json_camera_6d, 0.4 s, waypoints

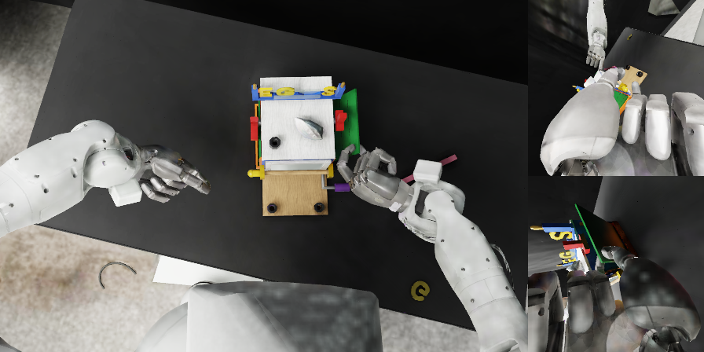R 190 -61 919, -25 -84 48, 88 1 48, 2, tips -38 -89 191, -38 -96 190, -24 -78 96, -5 -82 91, 16 -87 80. L -117 27 867, 82 56 10, -11 -1 99, 26, tips -45 77 196, -44 111 196, -25 77 99, -5 79 94, 14 83 85. Camera 1012, 0 -15 -99
{"right": {"position": [0.190, -0.061, 0.919], "rotation": [0.406, -0.539, -0.738, 0.878, 0.006, 0.479], "gripper": 0.002, "thumb": [-0.038, -0.089, 0.191], "index": [-0.038, -0.096, 0.190], "middle": [-0.024, -0.078, 0.096], "ring": [-0.005, -0.082, 0.091], "little": [0.016, -0.087, 0.080]}, "left": {"position": [-0.117, 0.027, 0.867], "rotation": [-0.562, 0.826, -0.053, -0.109, -0.010, 0.994], "gripper": 0.026, "thumb": [-0.045, 0.077, 0.196], "index": [-0.044, 0.111, 0.196], "middle": [-0.025, 0.077, 0.099], "ring": [-0.005, 0.079, 0.094], "little": [0.014, 0.083, 0.085]}}

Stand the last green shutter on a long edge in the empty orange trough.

{"right": {"position": [0.189, -0.060, 0.924], "rotation": [0.406, -0.540, -0.737, 0.877, 0.005, 0.480], "gripper": 0.000, "thumb": [-0.038, -0.089, 0.191], "index": [-0.038, -0.096, 0.191], "middle": [-0.024, -0.078, 0.096], "ring": [-0.005, -0.082, 0.091], "little": [0.016, -0.087, 0.080]}, "left": {"position": [-0.117, 0.027, 0.867], "rotation": [-0.561, 0.826, -0.053, -0.110, -0.011, 0.994], "gripper": 0.028, "thumb": [-0.045, 0.077, 0.196], "index": [-0.044, 0.110, 0.196], "middle": [-0.025, 0.077, 0.099], "ring": [-0.005, 0.079, 0.094], "little": [0.014, 0.083, 0.085]}}
